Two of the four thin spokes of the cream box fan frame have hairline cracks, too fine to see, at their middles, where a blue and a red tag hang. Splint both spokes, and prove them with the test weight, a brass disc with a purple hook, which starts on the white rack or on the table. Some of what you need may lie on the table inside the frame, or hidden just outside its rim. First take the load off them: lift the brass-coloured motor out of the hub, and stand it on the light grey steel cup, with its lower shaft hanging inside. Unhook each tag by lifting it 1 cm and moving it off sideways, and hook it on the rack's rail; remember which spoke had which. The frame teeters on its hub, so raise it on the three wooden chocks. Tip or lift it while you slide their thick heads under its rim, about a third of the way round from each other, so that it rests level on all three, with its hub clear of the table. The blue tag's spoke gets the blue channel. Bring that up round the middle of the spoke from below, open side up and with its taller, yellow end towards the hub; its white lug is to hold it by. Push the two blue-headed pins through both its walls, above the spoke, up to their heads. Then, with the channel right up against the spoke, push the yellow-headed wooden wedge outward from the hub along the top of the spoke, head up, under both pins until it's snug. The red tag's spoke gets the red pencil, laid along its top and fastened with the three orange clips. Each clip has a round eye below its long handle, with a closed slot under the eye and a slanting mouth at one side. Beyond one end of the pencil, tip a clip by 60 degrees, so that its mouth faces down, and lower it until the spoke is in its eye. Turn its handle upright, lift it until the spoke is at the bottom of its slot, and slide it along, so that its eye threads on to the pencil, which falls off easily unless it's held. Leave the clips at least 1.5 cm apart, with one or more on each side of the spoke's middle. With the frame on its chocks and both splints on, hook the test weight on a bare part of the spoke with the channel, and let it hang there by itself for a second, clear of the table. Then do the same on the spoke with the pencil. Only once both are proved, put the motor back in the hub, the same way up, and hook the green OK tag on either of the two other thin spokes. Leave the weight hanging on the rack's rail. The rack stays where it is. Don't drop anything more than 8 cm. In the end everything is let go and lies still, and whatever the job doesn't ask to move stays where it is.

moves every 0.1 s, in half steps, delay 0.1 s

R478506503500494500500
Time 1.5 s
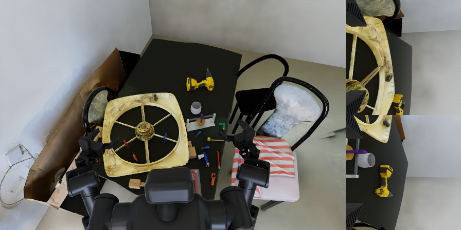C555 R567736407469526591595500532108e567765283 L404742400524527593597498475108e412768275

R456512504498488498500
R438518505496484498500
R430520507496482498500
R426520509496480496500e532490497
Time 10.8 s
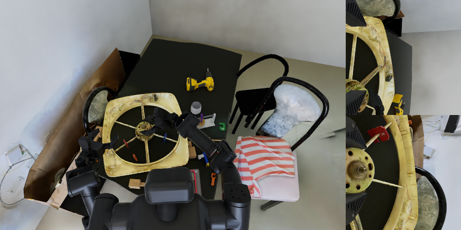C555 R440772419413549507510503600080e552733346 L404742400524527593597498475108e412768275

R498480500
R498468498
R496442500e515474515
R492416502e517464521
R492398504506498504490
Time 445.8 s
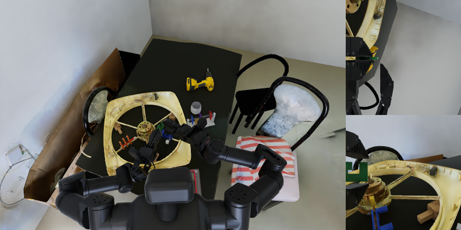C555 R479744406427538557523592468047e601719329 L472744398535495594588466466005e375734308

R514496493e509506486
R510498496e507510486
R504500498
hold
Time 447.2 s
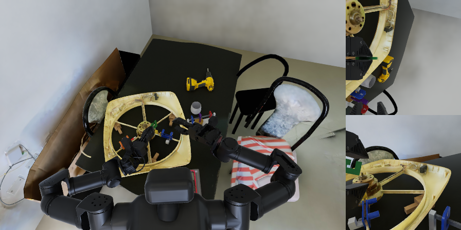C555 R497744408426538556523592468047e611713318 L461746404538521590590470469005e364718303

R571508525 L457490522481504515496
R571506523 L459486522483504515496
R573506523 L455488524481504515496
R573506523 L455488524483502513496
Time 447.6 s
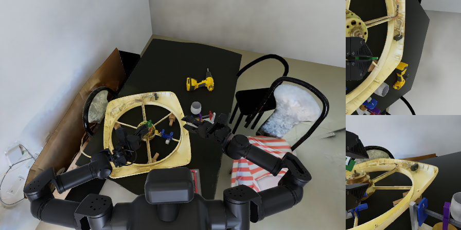C555 R510745412427538556523592468047e616709313 L452747407538540583592475471005e361709299

R571506523 L455488526483502515496
R573504523 L453492526479504515496
R571504523 L453488528483504513496
R571504523 L453488530483502515496
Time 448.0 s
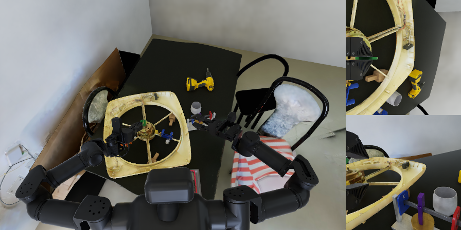C555 R522746415427538556523592468047e618705309 L444747411536554576593479471005e360704300

R573506521 L455494526479502515496
R571504523 L457488528481502513496
R573504523 L455492528481502513496e516498543
R573502523 L455496528479504515496e522498551
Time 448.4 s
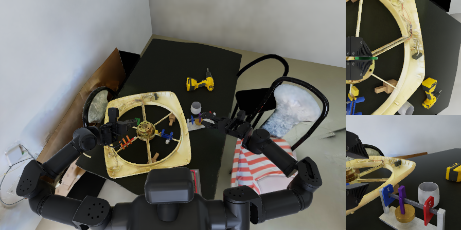C555 R536747419426539556524592467047e619703307 L435747415530570564595486471005e363701307

R573502523e500508498 L457498526481502513496
R571500523e498512502 L457498526481502513496
R571506521 L455502524477504515496
R567508521 L459504524479502513496
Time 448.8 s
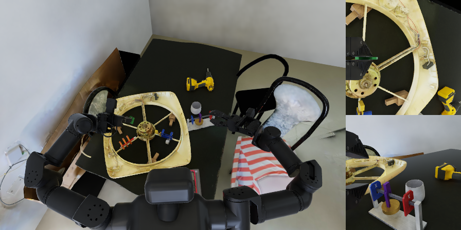C555 R549747422427538556523592468047e619704307 L427748419525581553595490470005e368699317

R539502516 L453512526475502515496
R514498509 L445524526469504519496
L455532524473502517496
L467536517481500513496
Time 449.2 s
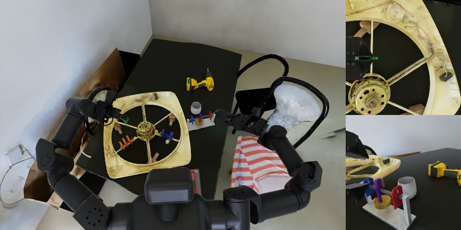C555 R556748424427539557523592467047e618705308 L417752424515593534595497468005e379693332

L478536507484502509496
L484528505488502507496e533472523
L490516504494500506496e518472511
L488516501496500506496
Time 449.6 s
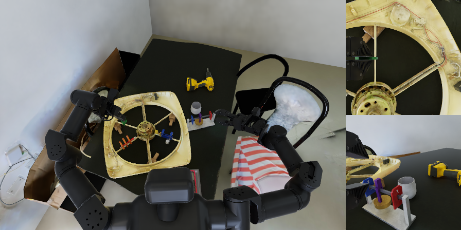C555 R556748424427539557523592467047e618705308 L414758425511596526594499467005e386689338

L492518502
L498518500
L496518500
L496518500e502488500
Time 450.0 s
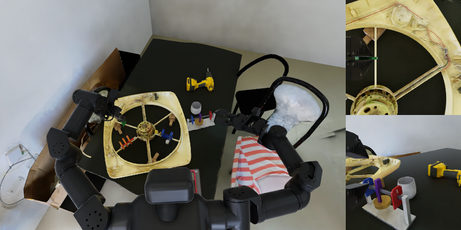C555 R556748424427539557523592467047e618705308 L413761426510596525594499467005e387688338

L496518498498500502496e504484502
Re498512498 L488514497
Re498512498 L496508500
hold
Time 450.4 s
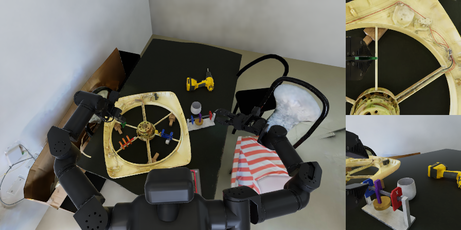C555 R556747425427538557523592468047e618706308 L413764425509597524594500467005e387687338

R500504498
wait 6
L500504500
L500508500
L500510498e502488500
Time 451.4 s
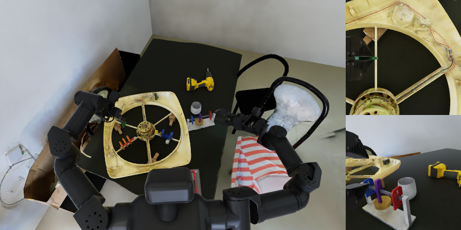C555 R555748424427538557523592467047e618707308 L413764426509597524594500467005e387687338

L500510498e502486500
L494510496
L500500500
hold
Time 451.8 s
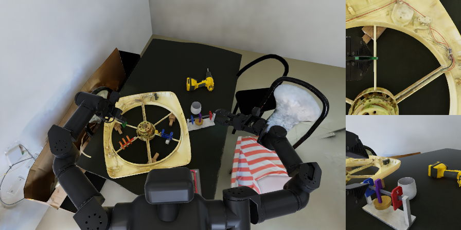C555 R555748424427538557523592467047e618707308 L413765426509596525594499467005e387685338

L498500498
hold
hold
L496496494
L494492490
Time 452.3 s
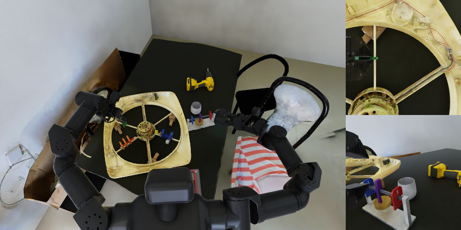C555 R555748425427538557523592467047e618707308 L413765426509597524594500466005e387685338

L496492492
L496496492
L497498488
L498498492
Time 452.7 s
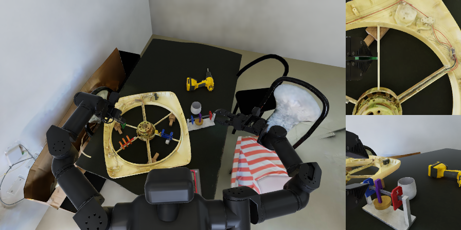C555 R555748425427538557523592467047e618707308 L412765423509597524594500467005e385685337

L498496494
L498496490e487486485
L496498492e489484487
L494504498
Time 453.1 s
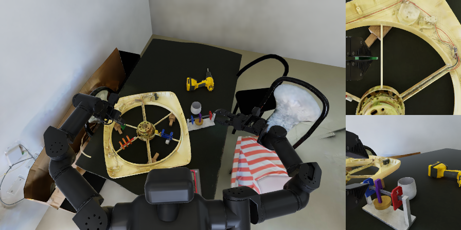C555 R555748425427538557523592467047e618707308 L412764422509597524594500466005e384684335

L498510500
L500510500
L498514500
L498514500
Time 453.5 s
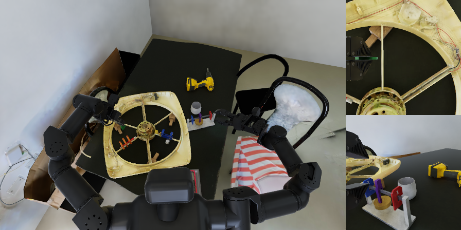C555 R555748425427538557523592467047e618707308 L412766422509597524594500466005e383684335

L500512498
L500512500
L500514500
L498512498
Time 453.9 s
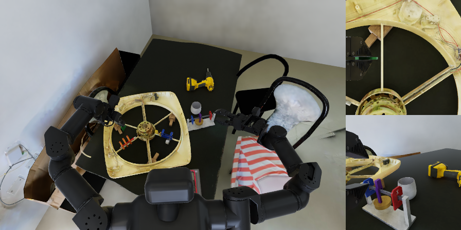C555 R555748425427538557523592467047e618707308 L412768422509597524594500466005e383685335

L500512500
L500514504
L500510502
L502504506
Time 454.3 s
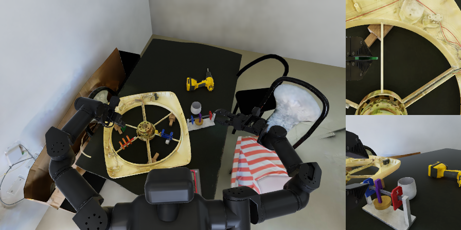C555 R555748425427538557523592467047e618707308 L412771422509597524594500467005e383686335

L504502510
L506502510
L504504508
L504502510
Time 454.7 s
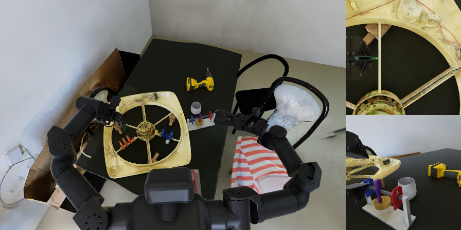C555 R555748425427538557523592467047e618707308 L412772424509597524594500467005e385686337

L504504510
L502502506
hold
hold
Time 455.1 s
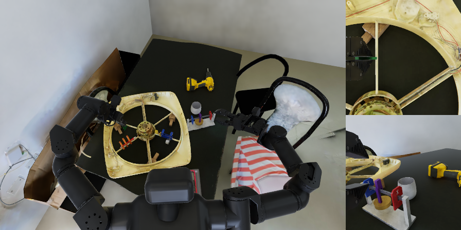C555 R555748425427538557523592467047e618707308 L413772425509597524594500467005e386686338

hold
L502500502
L502500506
L504500508
L504500506
L504502508
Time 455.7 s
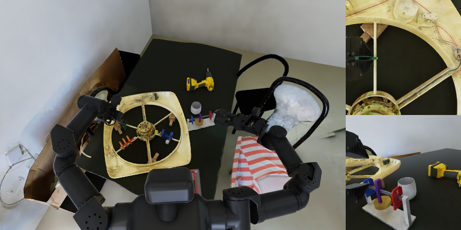C555 R555748425427538557523592467047e618707308 L413772426509597524594500467005e387686338

L505500512
L506500510
L504500510
L503502512
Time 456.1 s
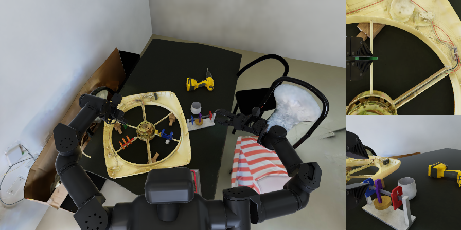C555 R555748425427538557523592467047e618707308 L414772428509597524594500467005e389686340

L504500510
L502502504
hold
L500508500
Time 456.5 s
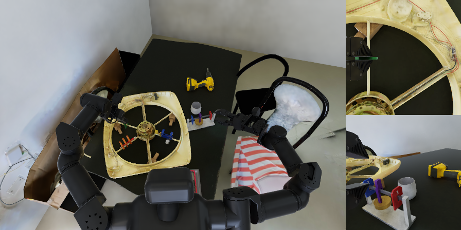C555 R555748425427538557523592467047e618707308 L414772429509597524594500467005e391687341

L500512500
L500512500
L500506500
hold
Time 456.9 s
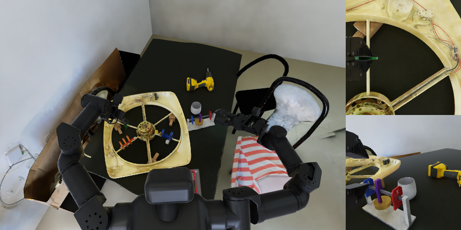C555 R555748425427538557523592467047e618707308 L414774429509597524594499467005e391687341

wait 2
L500500500502500498514
L500500500502500498514
L500500500500500500511
L504500500500500500505
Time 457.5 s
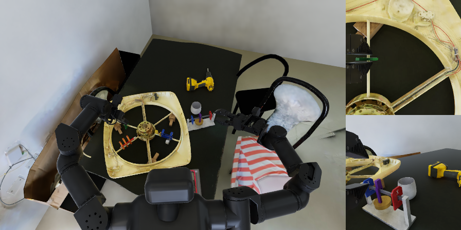C555 R555748425427538557523592467047e618707308 L414774429509596525594500467016e390688340

hold
hold
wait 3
L500488496
L498476494
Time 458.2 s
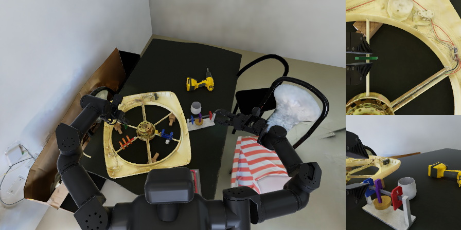C555 R555748425427538557523592467047e618707308 L414774428509596525594499467017e389687340

L494444492
L494420490
L494402492
L496396490
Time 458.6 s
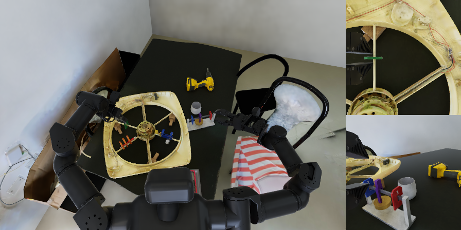C555 R555748425427538557523592467047e618707308 L413761426509597524594499467017e388682338

L498434496
L500476502
hold
hold
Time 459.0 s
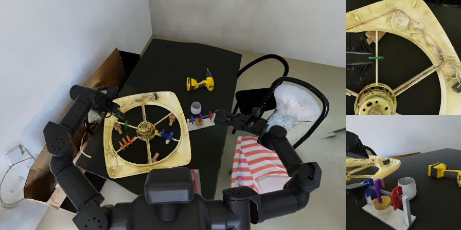C555 R555748425427538557523592467047e618707308 L413752425509596525594500467017e388677337

hold
hold
hold
hold
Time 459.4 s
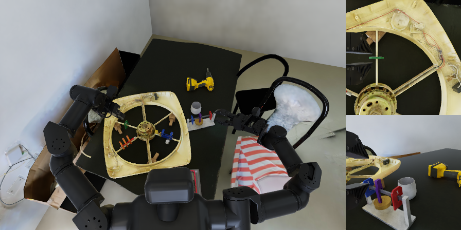C555 R555748425427538557523592467047e618707308 L413752425509596525594500467017e388677337

hold
hold
hold
hold
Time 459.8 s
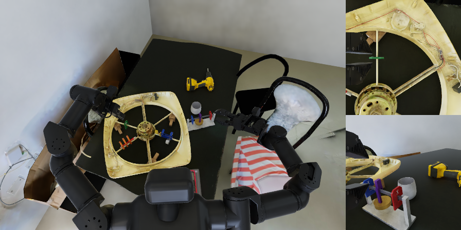C555 R555748425427538557523592467047e618707308 L413752425509596525594500467017e388677337

hold
hold
hold
hold
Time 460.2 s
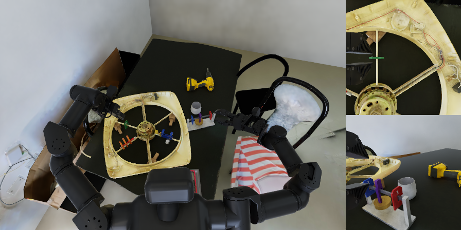C555 R555748425427538557523592467047e618707308 L413752425509596525594500467017e388677337

done
